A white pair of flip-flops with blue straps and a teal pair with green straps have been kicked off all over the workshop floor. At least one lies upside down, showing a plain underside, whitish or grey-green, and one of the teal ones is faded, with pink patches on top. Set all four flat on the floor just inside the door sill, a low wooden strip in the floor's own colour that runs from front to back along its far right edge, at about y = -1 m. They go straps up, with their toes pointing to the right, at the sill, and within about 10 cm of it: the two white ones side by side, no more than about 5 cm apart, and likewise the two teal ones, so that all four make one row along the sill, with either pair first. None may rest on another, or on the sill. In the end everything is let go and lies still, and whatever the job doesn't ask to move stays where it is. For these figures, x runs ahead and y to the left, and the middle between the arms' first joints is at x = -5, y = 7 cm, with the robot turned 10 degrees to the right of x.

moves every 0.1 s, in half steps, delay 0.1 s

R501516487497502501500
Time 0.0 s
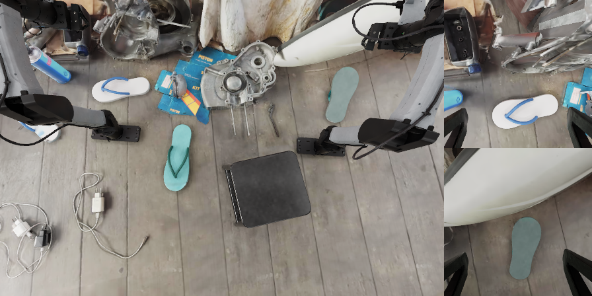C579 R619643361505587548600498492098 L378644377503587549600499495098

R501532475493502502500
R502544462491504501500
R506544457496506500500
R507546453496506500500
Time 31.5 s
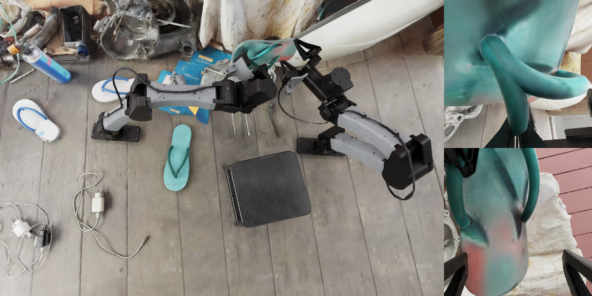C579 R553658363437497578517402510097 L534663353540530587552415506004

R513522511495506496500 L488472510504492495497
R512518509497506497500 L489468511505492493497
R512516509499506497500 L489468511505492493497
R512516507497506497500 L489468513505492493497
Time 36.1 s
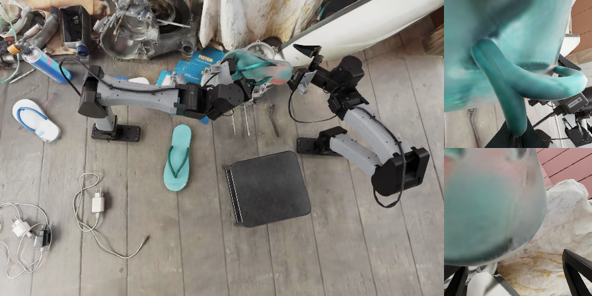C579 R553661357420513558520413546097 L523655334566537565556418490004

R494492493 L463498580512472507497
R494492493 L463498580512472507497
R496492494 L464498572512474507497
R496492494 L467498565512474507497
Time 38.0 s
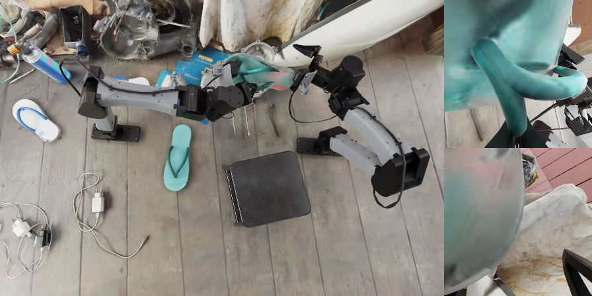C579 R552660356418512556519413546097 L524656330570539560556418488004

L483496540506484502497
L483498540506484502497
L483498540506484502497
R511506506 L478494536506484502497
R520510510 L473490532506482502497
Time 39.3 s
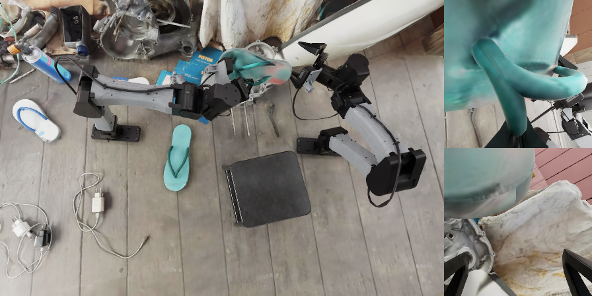C579 R556659358418510557521413545097 L520653333566537566556418490004

R501518498 L465504581511468506497
R499518497 L471506572511472506497
R501518498 L473508567511474506497
R501518498 L476508564511476506497
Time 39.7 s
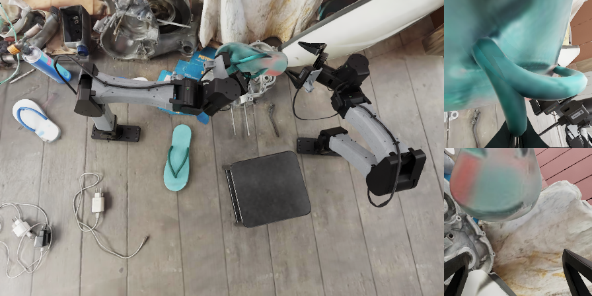C579 R556659358418510557521413545097 L518652339562536570557418492004

R501518498 L477510562511476506497
R501518498 L478512562511476506497
R499518497 L478514562510476508497
R499518497 L480516559510478508497
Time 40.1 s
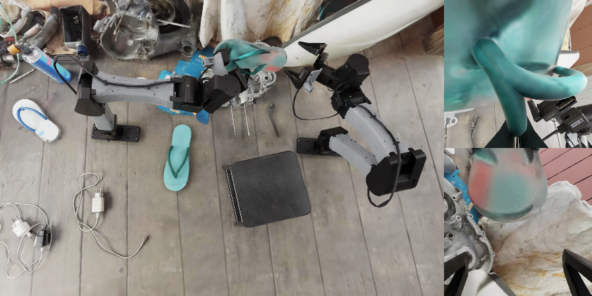C579 R556659358418510557521413544097 L518652341560534572556418493004

R501518498 L480516552510480508497
R501518498 L482518549509480510497
R499518497 L480520546509480510497
R499518497 L480520546509480510497
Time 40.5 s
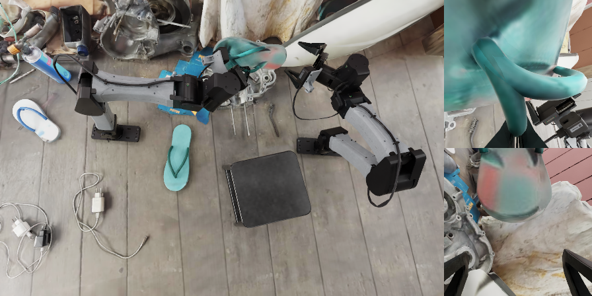C579 R556660358418510557520413544097 L518651343560534573556417493004

R501518498 L482520547509480510497
R501518498 L483520545509482510497
R499518497 L483520545509482510497
R499516497 L483520545509482510497
R499518497 L483522545507482509497
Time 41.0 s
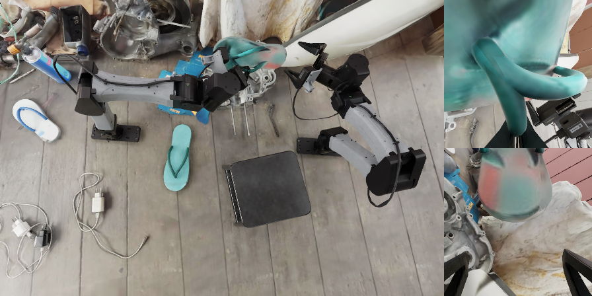C579 R556660358418510557520413544097 L518651343559534573556417493004

R499516497 L481522544507480509497
R499518497 L485522539507482509497
R499518497 L488522532507486509497
R501518498 L489522530505486508497
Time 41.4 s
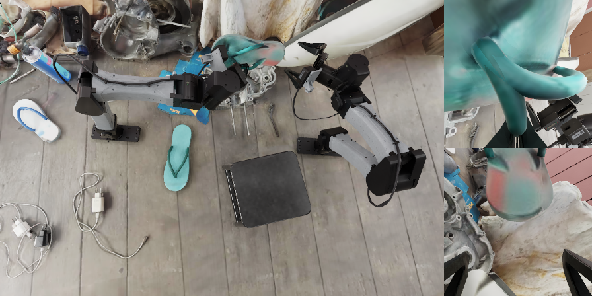C579 R556660358418510557520413544097 L517651345558533575556418493004

R499518497 L489524528505488510497
R499516497 L489522528505488508497
R499516497 L489522528505486508497
R499516497 L489524528505488508497
R501516498 L489524528505488508497
R501516498 L489524528505488510497
R499516497 L489524528505488510497
R499516497 L489524528505488508497
R484508503494502493500 L486518531505486508497
R467498507493502491500 L484514532506486507497
R450478513496502488500 L485512533504486506497
R444450519504506489500 L486514531504486506497
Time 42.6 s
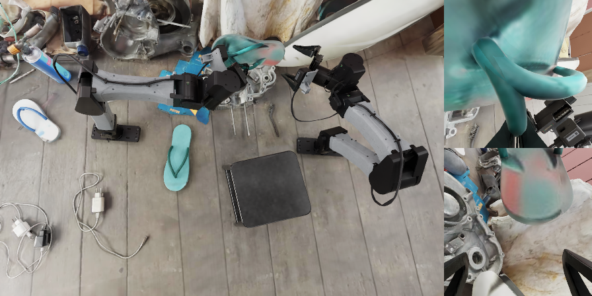C579 R552663357417516554516415550097 L517651345557533575556418493004

R463456518507508492500 L486514531504486506497
R468468518507510494500 L487514529504486506497
R466476515504510495500 L485514529504486506497
R468476511503508497500 L487512529504486506497
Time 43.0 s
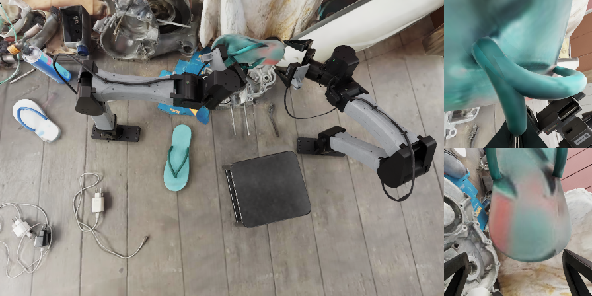C579 R544658359418520554512414550097 L516651345557533575556418493004

R471476508503508499500 L487512529504488506497
R471480504 L488514527504488506497
R471480502 L488514527504488506497
R478484500 L488514527504488506497
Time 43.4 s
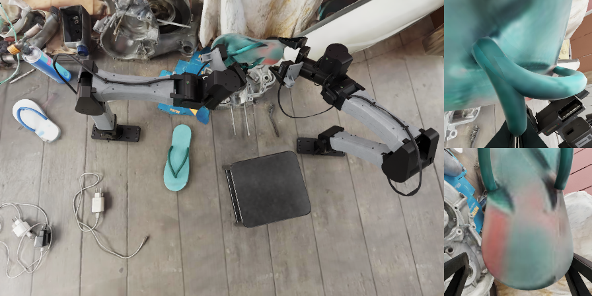C579 R540657360420521556511413548097 L516651345556533576556418493004

R478484500 L488514527504488506497
R477484500 L488514527504488506497
R475482497 L489514524504490506497
R476482495 L492512521504490506497
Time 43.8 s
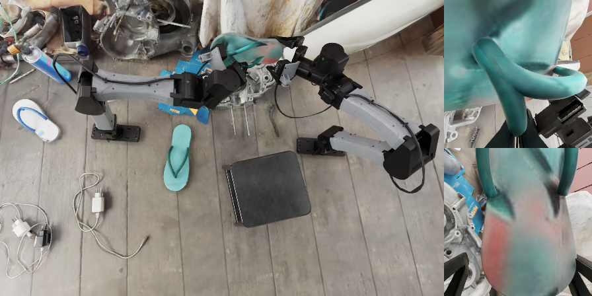C579 R538657360421522558511413548097 L516651346556532577557418494004

R477480493 L494512517502492505497
R476480491 L494510515503492503497
R479480492 L497508514501494503497
R482480491502496505500 L497508514501494503497
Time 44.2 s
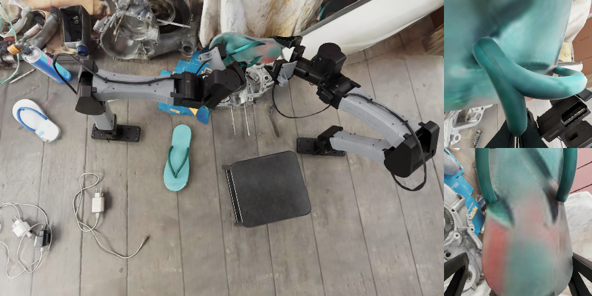C579 R536657360422522558511413548097 L515651347554533577558419494004

R486482492 L499508513
R488484493 L499508513
R488486493 L500508511
R488486493 L498508510
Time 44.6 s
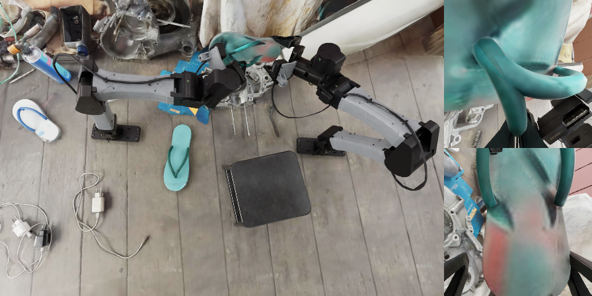C579 R536656360421521558511413548097 L515651348554533578558419494004

R488486493 L499508508
R489486494 L499508508
R489486496 L501508509
R491488496 L501508509
R491488496 L501508509
R491486495 L501508509
R493486497 L501508509
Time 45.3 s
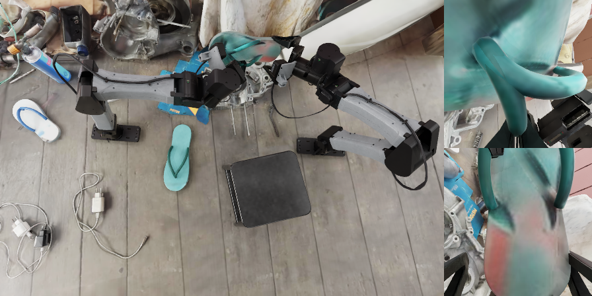C579 R535656360421521558512413548097 L515651348553533578558419494004

R493486497 L500506506
R493486497 L500502504
R493486497 L500502504
R493486497 L500502504
R493486497 L500502504
R494486498 L501502503
R494488498 L501502503
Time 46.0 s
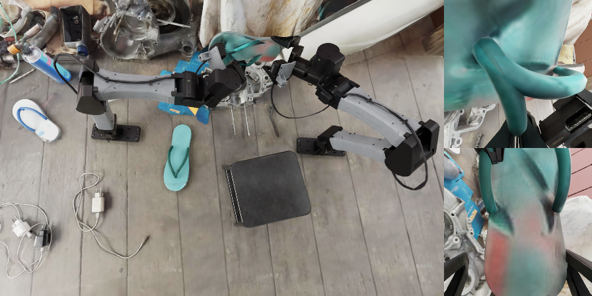C579 R535656360421521557512413548097 L515652348553533579559419494004

R498492499
R498492499
R498492499
R500492500
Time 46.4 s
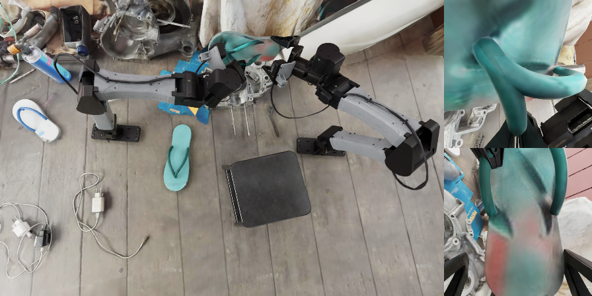C579 R534655359420520557512413548097 L514652349552533579559420495004

R499492502 L503498499
R499492502 L503496497
R499492502 L503494499
R499492502 L503494499
R501492503 L503494497
R501494503 L503494497
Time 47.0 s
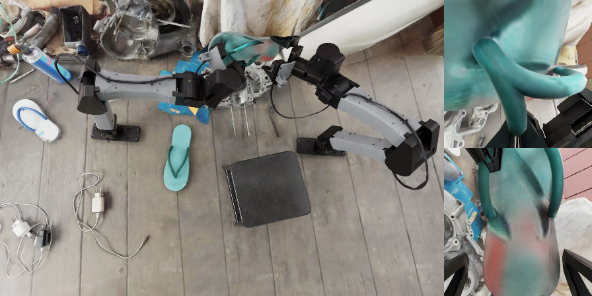C579 R534655359420520557512413548097 L514653349551533579560420495004

R502496501 L503494497
L503494497
L503494497
L503494497
L503496499
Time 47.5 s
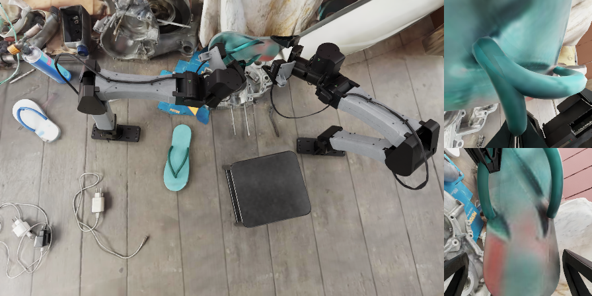C579 R534655359420520557512413548097 L514652349551533579559420495004

R502496501
R502496501
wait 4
R501494503504500501500
R500490504506500502500
R496492509506500502500
R492500514506500500500
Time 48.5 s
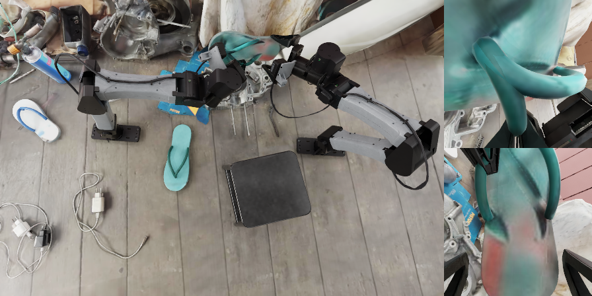C579 R534654360420518557513412546097 L514652349551533579559419495004

R491506518
R492514516503500499500
R492512516
R492514516501498498500
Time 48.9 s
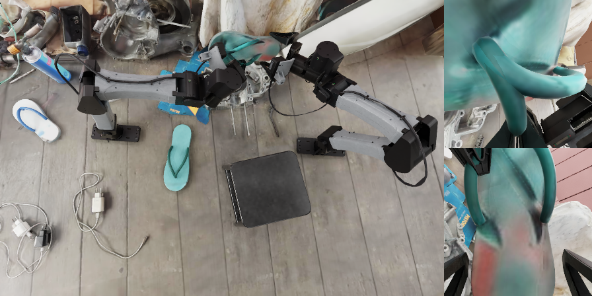C579 R532653361419515557515411544097 L514652349551533579559419495004

R492518516
R495512513501498498460
R499506508503500499460
R502506507501500498460
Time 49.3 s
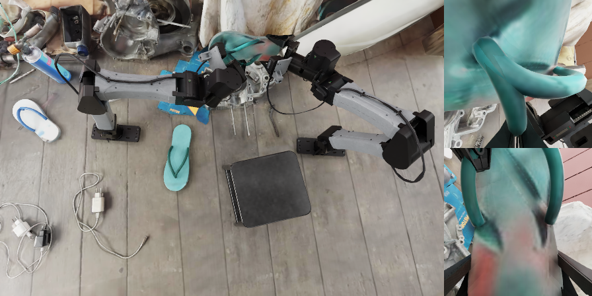C579 R531654363419515556514412545076 L515652349551533579559419495004

R502506505501500496460
R502506505501500498460
R502506505501500498460
R502506505
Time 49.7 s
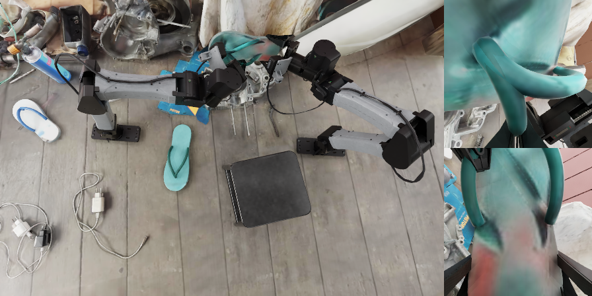C579 R531654363419515556514412545076 L515652349551533579559419495004

R502506505
R502506505
R502506505
R502504505
R502504505
R502504505
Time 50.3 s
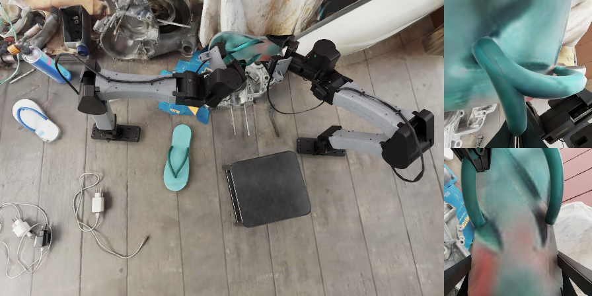C579 R531654363418515556514412545076 L515652349551533579559419495004

R502504505
R502504505
R503502503
R503504503
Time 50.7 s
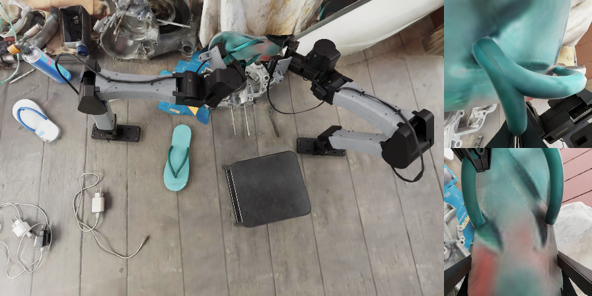C579 R531654363418515555514412545076 L515652349551533579559419495004

R503502503
R503502503
R503502503
R503502503 L501500498500500500540
R503502503 L501500498500500500540
R501502503 L500500500500500500526
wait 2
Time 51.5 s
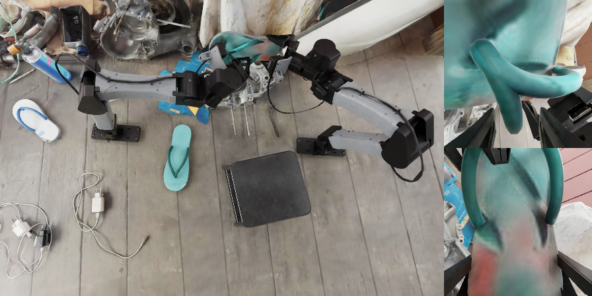C579 R531655363418516555513411544076 L515652349551533579559419495045

hold
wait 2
R517500511497502501490 L489494483
R535502522494502504490 L480488469
R557498524491504507490 L466482453501502503500
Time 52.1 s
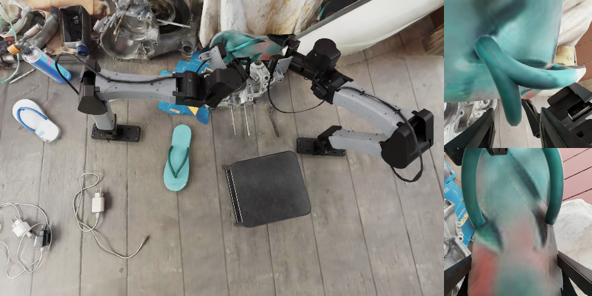C579 R533655366420516558514411544076 L515653348552533579559420495046

R565494514487500512490 L455470443502502501500
R570490501484496515490 L444464438506506507500
R571484488485494518490 L442468439508510514500
R569488477482494519490 L445482443510516523500
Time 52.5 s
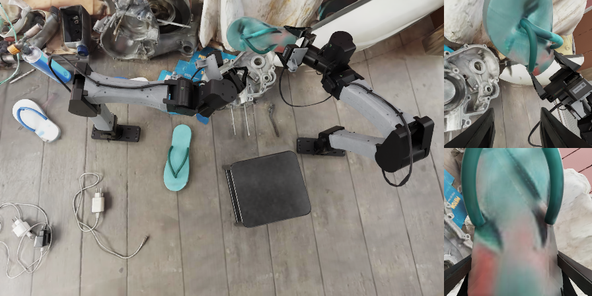C579 R547654372425517563521415548076 L511649338555535576562422490046

R566494472480494520490 L450492447515520529500
R567500465478494519490 L454500453516524532540
R567508463475494521490 L458504454517528534540
R565510458477496521490 L459506457516530536530
